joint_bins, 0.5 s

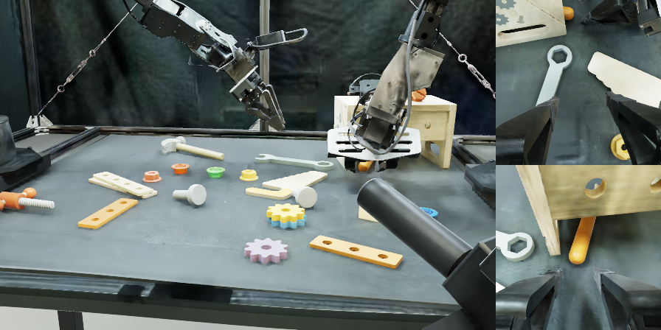R joints 9 17 52 -67 59 155, 130 -219 19, 80 0 -60, 1 -100 1, 33. L joints 21 20 15 -47 18 59, 146 -56 95, 0 -70 -71, -100 -1 0, 42. Camera -755 -118 270, 95 13 -27, 13 -99 0

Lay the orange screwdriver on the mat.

112 127 137 106 120 136 130 128 128 128 128 128 128 170
